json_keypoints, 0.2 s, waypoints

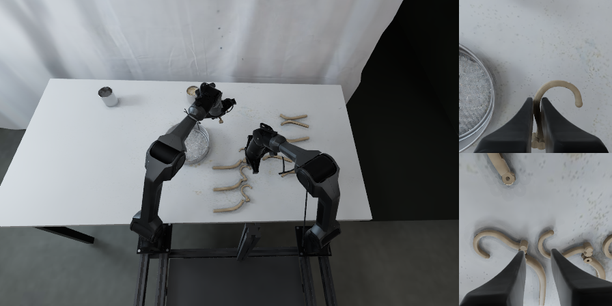R 309 -56 51, 2 16 -99, -99 -12 -4, 29. L 468 82 158, 34 -7 -94, 37 -91 20, 8. Camera -165 25 1021, 47 0 -89, 3 -100 1
{"right": {"points": [306.9, -75.7, 169.8, 333.8, -53.2, 52.4, 284.9, -59.2, 50.4]}, "left": {"points": [426.8, 90.3, 270.9, 472.9, 69.7, 161.2, 462.7, 94.7, 155.7]}}

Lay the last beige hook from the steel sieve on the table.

{"right": {"points": [300.7, -139.1, 165.5, 329.9, -132.7, 46.7, 280.8, -141.6, 44.6]}, "left": {"points": [423.4, 29.9, 235.5, 467.3, 17.0, 124.1, 458.1, 34.4, 120.3]}}
